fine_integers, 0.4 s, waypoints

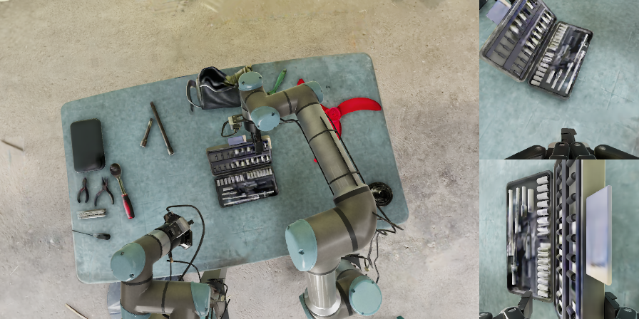R 578 -22 115, -52 -2 -86, 86 4 -52, 74. L 336 257 251, 16 -34 -93, -90 -43 0, 0. Camera 390 76 1233, 13 -2 -99, -17 -99 0
57771,-2201,11485,-18773,-19590,5417,7442,33608,25659,25051,24444,-15503,4762,0

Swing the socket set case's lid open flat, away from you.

59515,-2016,8498,-18683,-19504,5535,7352,33603,25661,25042,24442,-15506,4757,0
